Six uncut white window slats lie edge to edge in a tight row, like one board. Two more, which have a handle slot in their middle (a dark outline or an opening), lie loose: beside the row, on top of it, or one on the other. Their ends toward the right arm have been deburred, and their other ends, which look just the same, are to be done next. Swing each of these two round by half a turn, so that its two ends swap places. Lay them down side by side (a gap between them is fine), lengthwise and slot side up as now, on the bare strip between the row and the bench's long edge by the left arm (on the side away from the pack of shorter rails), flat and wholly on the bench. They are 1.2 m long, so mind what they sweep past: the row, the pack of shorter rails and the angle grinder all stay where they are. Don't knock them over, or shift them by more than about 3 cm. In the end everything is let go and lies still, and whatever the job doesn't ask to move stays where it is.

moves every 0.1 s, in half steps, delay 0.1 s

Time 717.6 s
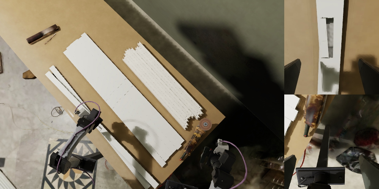C577 R598791223511590542597500474087 L414840273479596521569500572079

L491556494
L490552492494504501500
L494552499
L495548496
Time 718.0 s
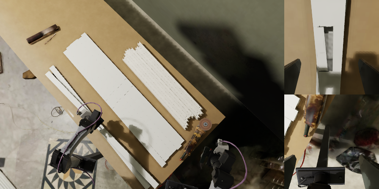C577 R598791223511590542597500474087 L414851273479595521570499572079

L495540491
L497524495
L499516498
L499508498
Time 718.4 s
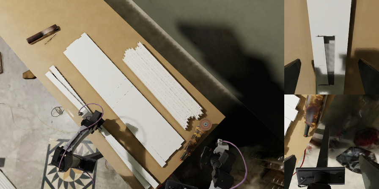C577 R598791223511590542597500474087 L414856272479596520570501572079

hold
L497500499499502498460
L497500499499502498460
L499498498499502498460
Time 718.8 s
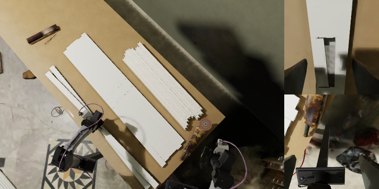C577 R598791223511590542597500474087 L414857272479596520570501571041

L499498498499502498460
L499498498499502498460
L499498498499502498460
L499486498
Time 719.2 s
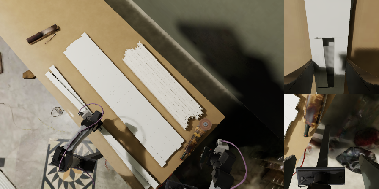C577 R598791223511590542597500474087 L414857272479596520570501571041

L499472498
L501440502
L504410507
L516416526512498493490
L521432539520496490490
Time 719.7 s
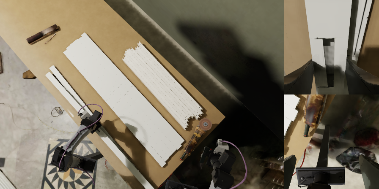C577 R598791223511590542597500474087 L412851268476596513572508569041

L515454533518496491490
L512464523515496493490
L512464523513496494490
L511464521513496494490
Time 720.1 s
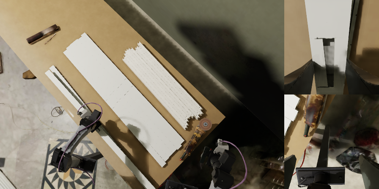C577 R598791223511590542597500474087 L412850270477596515572506569041

L511468521513496494490
L507478515510496496490
L504490507506496499490
hold
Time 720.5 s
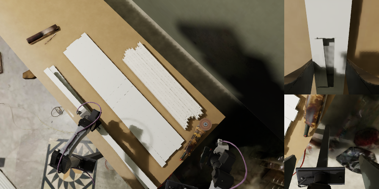C577 R598791223511590542597500474087 L414846272480596520571501570041

hold
hold
hold
L501478502506504499490
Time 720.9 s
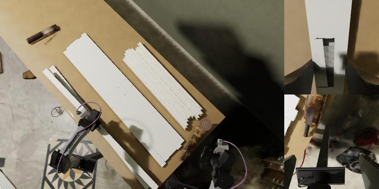C577 R598791223511590542597500474087 L414846272480596520570500571041

L502456503512506497490
L505422509525512494490
L508400514532516492490
L511378514539520490490
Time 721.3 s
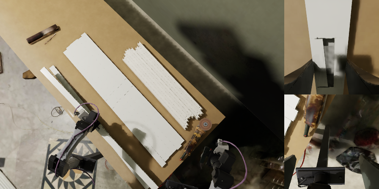C577 R598791223511590542597500474087 L414835273484594530571490569041

L512368512540524492490
L512364512542524493490
L514364510543526494490
L512364509543526494490
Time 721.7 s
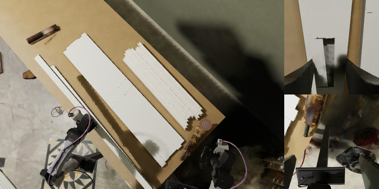C577 R598791223511590542597500474087 L416812274495585553576468557041

L512364509543524494490
L512364509543524494490
L512362509545524496490
L515362509545524496490
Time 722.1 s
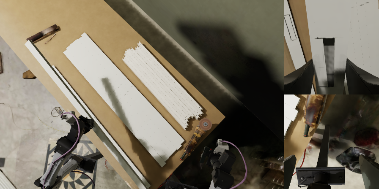C577 R598791223511590542597500474087 L417789275506569572579452539041

L518360510547524497490
L521358511549524496490
L521358508549524496490
L523358507547526497490
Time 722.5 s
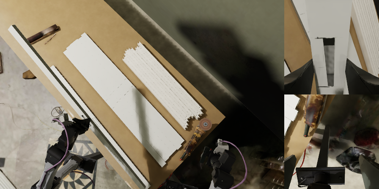C577 R598791223511590542597500474087 L418766276516547587579441518041

L526358505547528497490
L528360504547528499490
L532366506546530502490
L536378508545528505490
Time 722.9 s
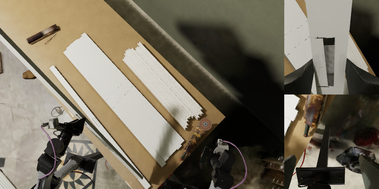C577 R598791223511590542597500474087 L419740274526521594577436493041

L537384510545528508490
L536394508545526512490
L536396508547526516490
L534406505548526520490
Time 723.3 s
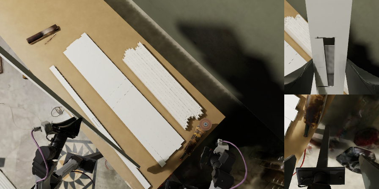C577 R598791223511590542597500474087 L422720274536497593575442469041

L534412502547524523490
L538424500546524526490
L540430501547524527490
L540442501547524530490
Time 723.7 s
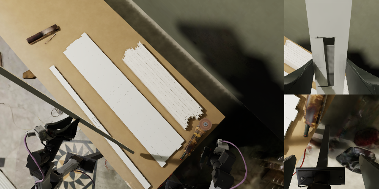C577 R598791223511590542597500474087 L425705272545478586575457450041

L543450502546524533490
L548464501546526537490
L552472501546526540490
L555488501542526542490
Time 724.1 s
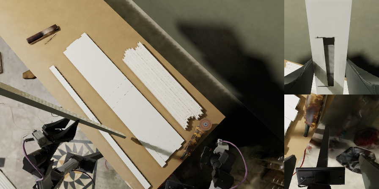C577 R598791223511590542597500474087 L428697270556466575574480436041

L556498503543526544490
L555512506542524545490
L555524509540524546490
L556544515537524548490
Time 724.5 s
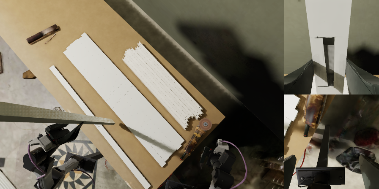C577 R598791223511590542597500474087 L434695267571464561567507426041

L558564525531524551490
L558586533528524553490
L554592530527522551490
L541576529521518541490
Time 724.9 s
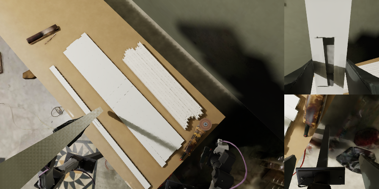C577 R598791223511590542597500474087 L441705268584474548554531422041

L531564521520516532490
L525552518518514526490
L524554520516512526490
L520546518514510522490
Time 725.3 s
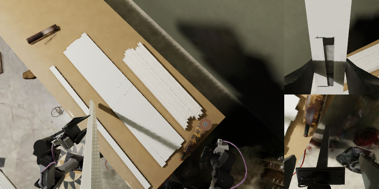C577 R598791223511590542597500474087 L444712269589484542545542421041

L515536517512508516490
L515534517509508515490
L514534515508508514490
L514532515508508514490
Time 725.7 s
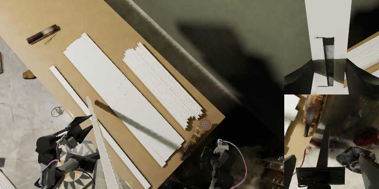C577 R598791223511590542597500474087 L445716269591488540540547421041

L515532517507508512490
L514534515507508512490
L512534516506508510490
L511526514505506509490
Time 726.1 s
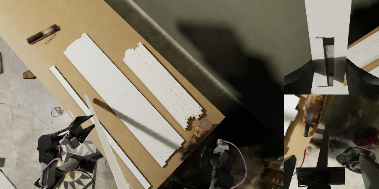C577 R598791223511590542597500474087 L446719270592491538537550421041

L509518511504506507490
L508512509506506506490
L508510509505506504490
L508508509507506503490
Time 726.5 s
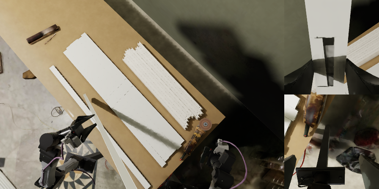C577 R598791223511590542597500474087 L446720270592492537536550421041

L506508510505504504490
L506510510504504502490
L506510510
L505510511
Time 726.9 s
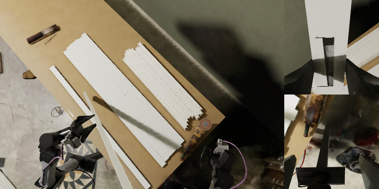C577 R598791223511590542597500474087 L446720270593492535534553422041

L502508508
L502506508
L502506508
L501504506
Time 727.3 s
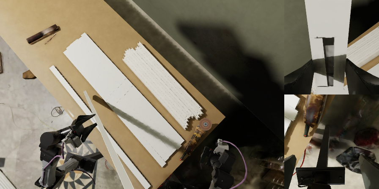C577 R598791223511590542597500474087 L447721271593493535533553422041

hold
hold
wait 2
L503518501502502508490
L507536503504506514490
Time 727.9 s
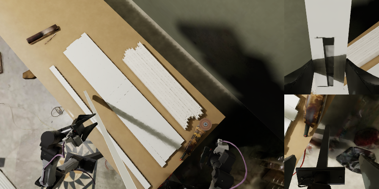C577 R598791223511590542597500474087 L447722271593493535533553422041

L511562503507510524490
L512580504509514530490
L510568501511512526490
L509564499515514524490
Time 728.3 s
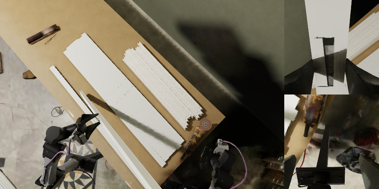C577 R598791223511590542597500474087 L448734273595506531523555420041

L510570496516518526490
L509582492513520529490
L506554491514516522490
L507552493515518521490
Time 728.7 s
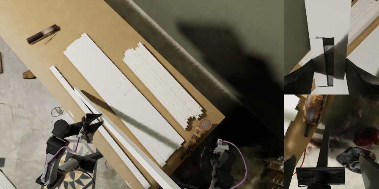C577 R598791223511590542597500474087 L449747274595519526510560420041

L507562493514520522490
L507582493511524526490
L509564495510520520490
L507564496510522520490
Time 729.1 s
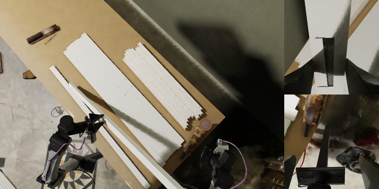C577 R598791223511590542597500474087 L448759274593531520497562422041

L504566491508522521490
L502578492507524524490
L504562495507520519490
L502564499507520519490
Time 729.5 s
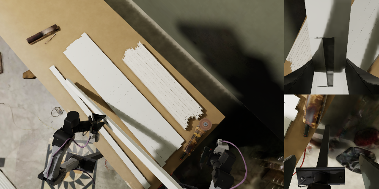C577 R598791223511590542597500474087 L448771274590542513483561423041

L496568498506520522490
L493582497504522526490
L496566500505518520490
L493566504505518520490
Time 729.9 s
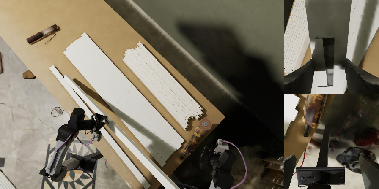C577 R598791223511590542597500474087 L446783275584554507469558425041

L491570501504518521490
L488582500500518526490
L491568501499516522490
L488568503499514522490
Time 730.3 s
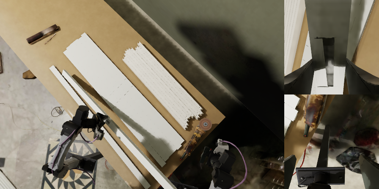C577 R598791223511590542597500474087 L444795276576565502457553427041

L487570501498516523490
L484582501495516526490
L488568500495514522490
L485570502495512522490
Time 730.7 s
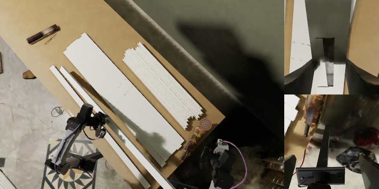C577 R598791223511590542597500474087 L441806279567574497446546429041

L484572501493512523490
L480582503492512529490
L486568499491510524490
L484568501490510525490
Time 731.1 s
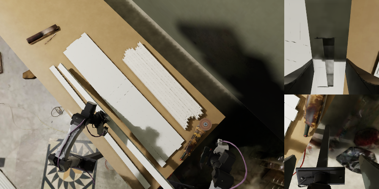C577 R598791223511590542597500474087 L438818281556582494438537431041

L482570502490510525490
L482582504487510529490
L484568501490508525490
L482568502490506525490
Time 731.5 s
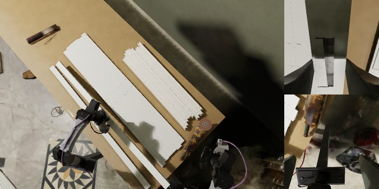C577 R598791223511590542597500474087 L435829284544589489432525431041

L482570504491506527490
L481582507488506531490
L484570501490506525490
L483568503490506525490
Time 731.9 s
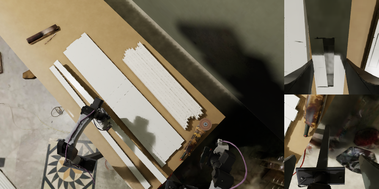C577 R598791223511590542597500474087 L431841287532594484429512430041

L482568504490506525490
L483570506488506526490
L490568504493504519490
L499560503499504510490
